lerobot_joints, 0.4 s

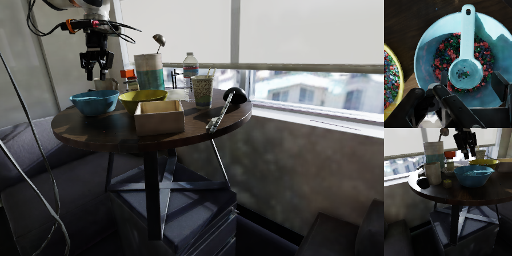R joints 8 14 10 -90 -3 86 5, 528 156 125, -30 -9 -95, -25 97 -2, 60. Camera 64 -607 227, 76 54 -36, 57 -82 -5
{"j1.pos": 7.8, "j2.pos": 14.1, "j3.pos": 10.4, "j4.pos": -90.2, "j5.pos": -2.9, "j6.pos": 86.5, "j7.pos": 5.5, "grip.pos": 67}

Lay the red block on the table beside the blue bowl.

{"j1.pos": 7.7, "j2.pos": 22.3, "j3.pos": 9.9, "j4.pos": -73.9, "j5.pos": -4.1, "j6.pos": 84.9, "j7.pos": 4.3, "grip.pos": 68}
